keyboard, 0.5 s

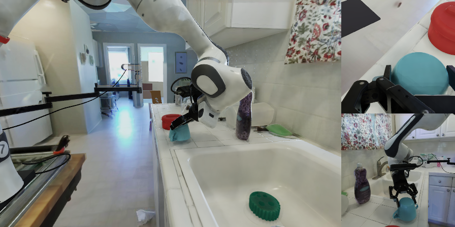R 31 230 686, -56 60 56, 70 -2 72, 78. Camera 498, 0 25 97, 100 1 0

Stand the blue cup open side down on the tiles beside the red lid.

> x40
